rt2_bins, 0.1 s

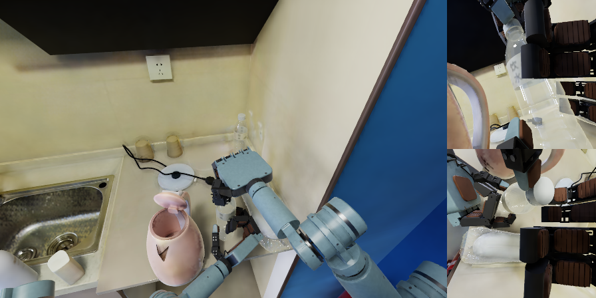R 444 -6 227, 1 1 -100, -100 1 -1, 22, tips -71 -78 103, -76 -117 113, -48 -113 105, -14 -81 61, 6 -92 53. L 438 -3 92, 76 61 24, 58 -80 17, 55, tips -69 74 107, -85 145 115, -59 151 113, -12 82 60, 8 92 53. Base. Camera 57 1 685, 78 0 -63, 0 -100 0

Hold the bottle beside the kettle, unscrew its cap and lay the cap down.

0 128 128 128 128 128 142 222 128 128 128 128 128 128 128 128 128 128 128 128 128 128 128 128 128 128 128 128 128 180 128 128 128 128 128 128 128 128 128 128 128 128 128 128 128 128 128 128
